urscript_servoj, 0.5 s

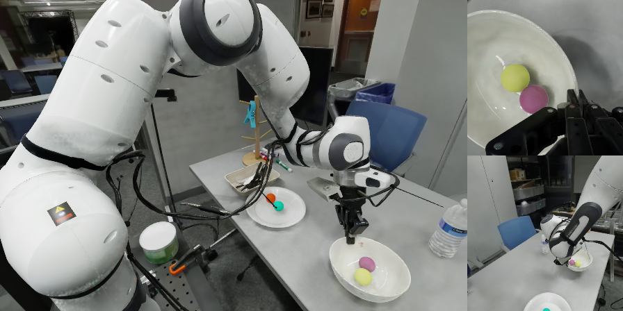R joints 17 41 -23 -108 -4 138 30, 585 -106 90, -16 -30 -94, 44 83 -34, 5. Camera 92 -327 641, 44 75 -50, 85 -53 -6
servoj([0.3038, 0.7228, -0.4043, -1.8812, -0.0737, 2.4026, 0.5222])
rq_move(241)

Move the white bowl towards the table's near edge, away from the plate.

servoj([0.1823, 0.6815, -0.4186, -1.9549, -0.0742, 2.4959, 0.3738])
rq_move(254)
